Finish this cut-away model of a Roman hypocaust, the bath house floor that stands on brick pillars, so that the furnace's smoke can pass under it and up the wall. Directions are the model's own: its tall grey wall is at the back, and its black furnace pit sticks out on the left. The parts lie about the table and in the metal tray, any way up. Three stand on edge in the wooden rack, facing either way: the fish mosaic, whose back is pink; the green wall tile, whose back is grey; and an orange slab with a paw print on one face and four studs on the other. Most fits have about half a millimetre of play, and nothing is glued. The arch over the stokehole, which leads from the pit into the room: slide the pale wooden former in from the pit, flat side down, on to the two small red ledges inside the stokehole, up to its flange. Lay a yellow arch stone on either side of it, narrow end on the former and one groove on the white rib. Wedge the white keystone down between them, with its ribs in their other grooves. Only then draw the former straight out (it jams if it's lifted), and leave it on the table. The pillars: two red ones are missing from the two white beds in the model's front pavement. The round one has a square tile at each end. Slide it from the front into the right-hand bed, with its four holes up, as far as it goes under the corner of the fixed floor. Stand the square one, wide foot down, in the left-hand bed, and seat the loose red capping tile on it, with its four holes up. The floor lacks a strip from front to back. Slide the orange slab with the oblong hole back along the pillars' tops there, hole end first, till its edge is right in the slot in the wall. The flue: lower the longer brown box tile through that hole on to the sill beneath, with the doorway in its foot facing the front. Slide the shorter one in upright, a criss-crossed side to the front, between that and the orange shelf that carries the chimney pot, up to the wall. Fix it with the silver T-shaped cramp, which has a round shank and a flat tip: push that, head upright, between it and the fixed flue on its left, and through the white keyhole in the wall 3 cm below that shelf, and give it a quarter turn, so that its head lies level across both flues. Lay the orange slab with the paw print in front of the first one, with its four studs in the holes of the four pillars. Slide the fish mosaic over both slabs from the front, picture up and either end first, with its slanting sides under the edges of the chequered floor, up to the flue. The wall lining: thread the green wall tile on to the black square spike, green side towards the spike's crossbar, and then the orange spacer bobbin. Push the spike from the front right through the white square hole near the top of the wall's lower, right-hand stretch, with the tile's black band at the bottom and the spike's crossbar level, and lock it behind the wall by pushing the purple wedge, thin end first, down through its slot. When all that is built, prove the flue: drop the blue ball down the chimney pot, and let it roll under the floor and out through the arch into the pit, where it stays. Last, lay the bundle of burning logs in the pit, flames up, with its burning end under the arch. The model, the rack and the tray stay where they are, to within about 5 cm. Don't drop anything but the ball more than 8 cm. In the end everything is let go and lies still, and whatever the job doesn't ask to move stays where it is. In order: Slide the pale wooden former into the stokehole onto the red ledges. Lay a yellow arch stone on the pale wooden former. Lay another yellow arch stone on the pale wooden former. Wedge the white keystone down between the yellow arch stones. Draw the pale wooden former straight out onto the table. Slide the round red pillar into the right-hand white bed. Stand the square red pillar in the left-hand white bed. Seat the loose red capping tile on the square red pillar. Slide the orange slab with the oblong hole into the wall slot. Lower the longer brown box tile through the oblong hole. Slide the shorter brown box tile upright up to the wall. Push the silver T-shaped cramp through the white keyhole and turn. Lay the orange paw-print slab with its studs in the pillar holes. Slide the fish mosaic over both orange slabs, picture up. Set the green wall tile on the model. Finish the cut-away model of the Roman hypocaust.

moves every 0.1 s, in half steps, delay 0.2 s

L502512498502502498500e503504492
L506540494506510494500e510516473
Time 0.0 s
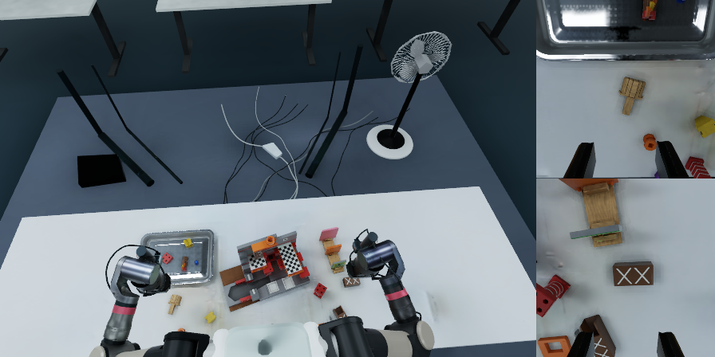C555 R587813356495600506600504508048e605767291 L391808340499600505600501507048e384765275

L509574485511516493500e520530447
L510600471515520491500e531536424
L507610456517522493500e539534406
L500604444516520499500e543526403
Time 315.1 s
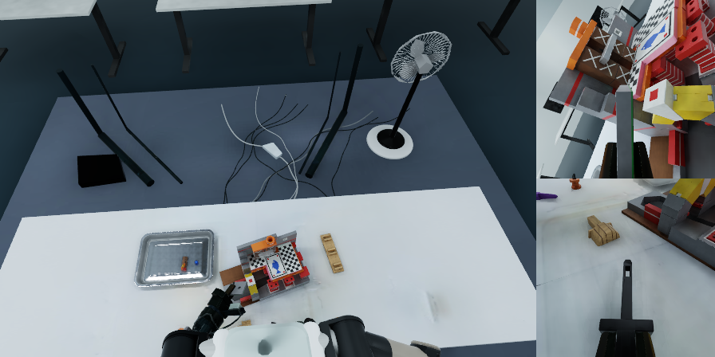C555 R517840309419550530535501594014e607764271 L463817345551519584538583458008e406776239

R341306561513500569490e446566528
R432406525508500531490e473530514
R486480505502500506490
R498502498
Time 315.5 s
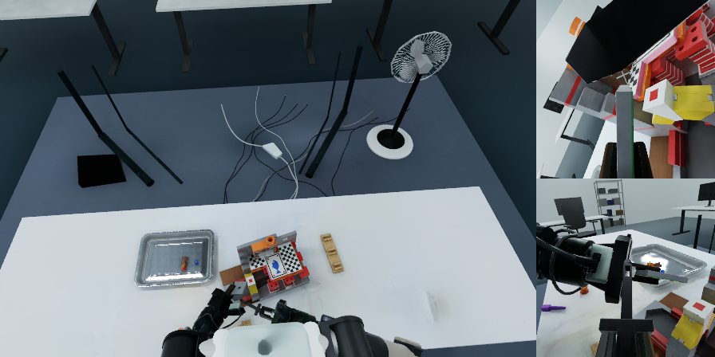C555 R488807320407510534535508593014e600773274 L463817345551519584538583458008e406776239

hold
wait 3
L500484502503500488493e498500502
L492448505511498463493e494498506
L473420512516494445493e489498507
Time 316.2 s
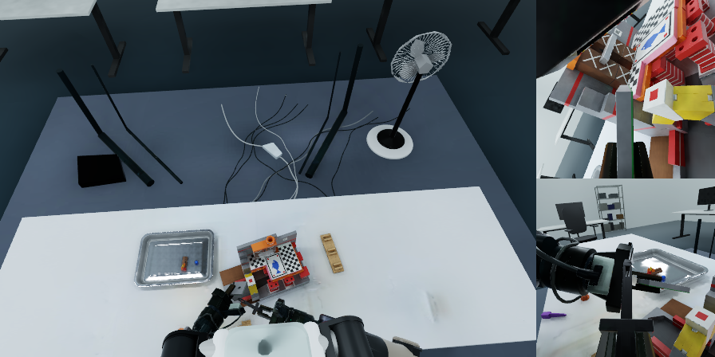C555 R487808320406510534535508593014e600774275 L463816345552516584541581459008e406776240

L465434512515492455493e492498505
L479470507507496480493e496500504
L496494502
hold
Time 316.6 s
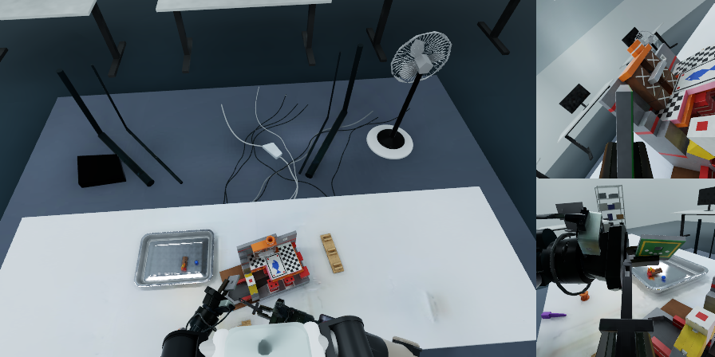C555 R487808320406510534535508593014e600774275 L458804346550494587565569468008e405776240

hold
hold
L511498483497502488493e502498494
L526500444491502459493e501490482
L530504414482498439493e502484472
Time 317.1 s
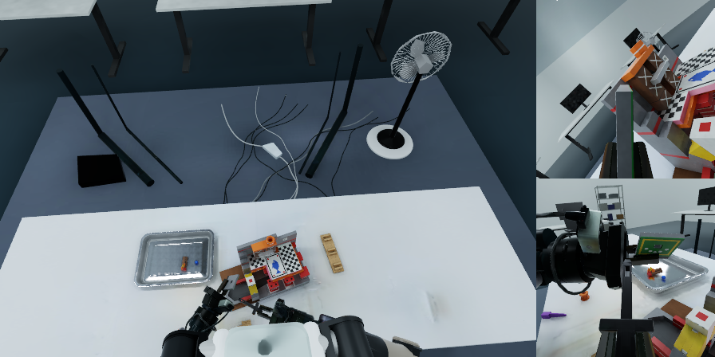C555 R487808320406510534535508593014e600774275 L459804346550493586566567467008e405775239

L517512425483496453493e502484476
L507508464491498479493e501492488
L501504490
hold
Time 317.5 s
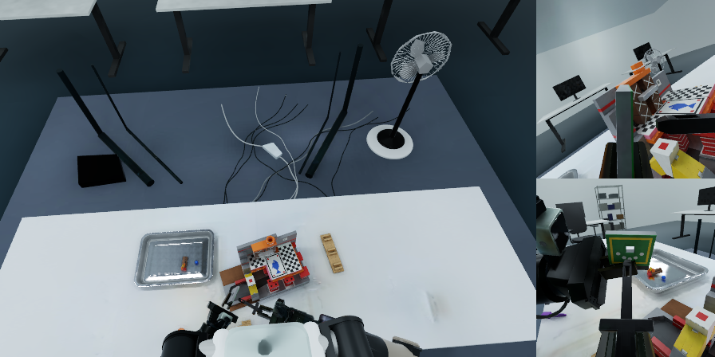C555 R487808320406510534535508593014e600774275 L463804333545485588584541464008e405773236

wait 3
L506504498
L514508497502502498493
L514508497
L512506495
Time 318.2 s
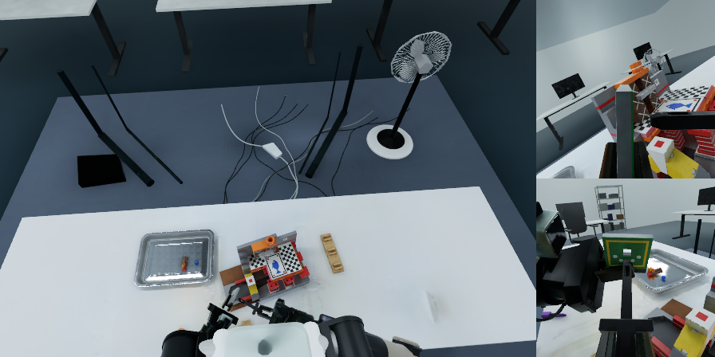C555 R487808320406510534535508593014e600774275 L464805332546485588584540463008e406774236

L515506493
L519508493
L519508493
L512506497
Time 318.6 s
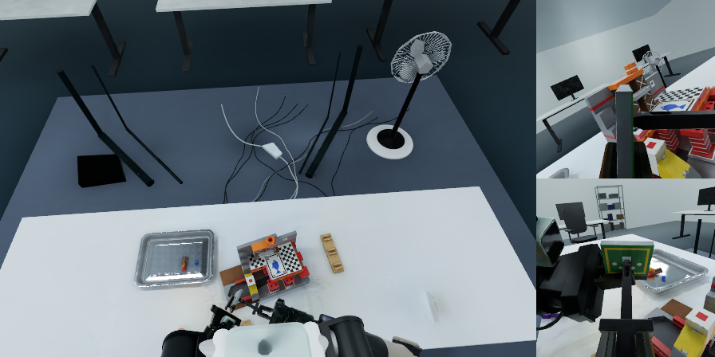C555 R487808320406510534535508593014e600774275 L467807331546484587584540463008e408775236

L512506497
L516506495
L519508493
L517508493
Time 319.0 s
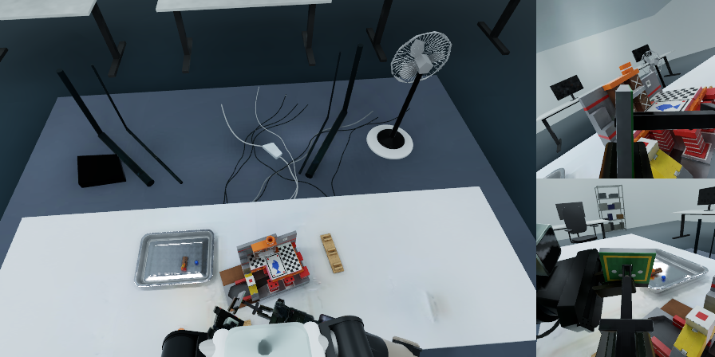C555 R487808320406510534535508593014e600774275 L469808330546484587584540463008e410776236

L517508493
L519508493
L518508495
L516506495
